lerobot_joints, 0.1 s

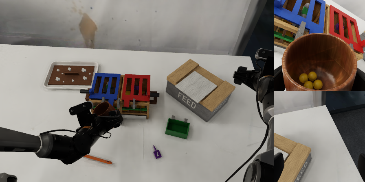R joints -25 78 -59 5 22 -5, 387 -414 268, 77 -23 -59, -29 -96 0, 98. L joints -65 88 -34 -81 -39 14, 285 69 141, 82 -20 -54, 8 -89 46, 76. Camera -152 -69 821, 63 5 -77, 8 -100 0
{"right_j1.pos": -25.0, "right_j2.pos": 78.2, "right_j3.pos": -59.1, "right_j4.pos": 4.8, "right_j5.pos": 22.3, "right_j6.pos": -4.8, "right_grip.pos": 99, "left_j1.pos": -64.8, "left_j2.pos": 87.5, "left_j3.pos": -33.7, "left_j4.pos": -80.8, "left_j5.pos": -38.8, "left_j6.pos": 14.2, "left_grip.pos": 76}

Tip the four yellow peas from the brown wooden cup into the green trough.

{"right_j1.pos": -24.8, "right_j2.pos": 77.7, "right_j3.pos": -59.0, "right_j4.pos": 4.1, "right_j5.pos": 21.6, "right_j6.pos": -4.3, "right_grip.pos": 100, "left_j1.pos": -68.6, "left_j2.pos": 90.5, "left_j3.pos": -37.7, "left_j4.pos": -81.4, "left_j5.pos": -39.7, "left_j6.pos": 11.2, "left_grip.pos": 35}
